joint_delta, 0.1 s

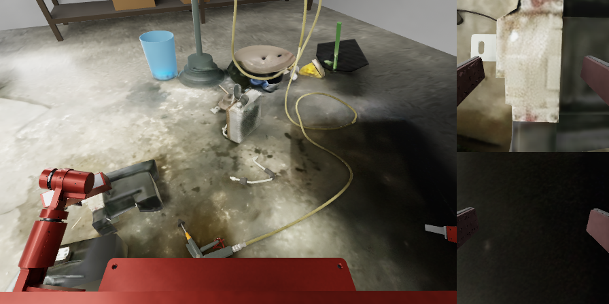R joints 94 -43 -65 -60 61 62 -41, 423 -736 102, 55 -3 -83, -5 -100 0, 94. L joints -101 -93 96 -102 17 91 -32, 529 483 129, 38 22 -90, 49 -87 0, 87. Torso joints 40. Base. Camera 109 -1 815, 69 0 -73, 0 -100 0

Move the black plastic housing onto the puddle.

L500500500498501504496499 B500500500
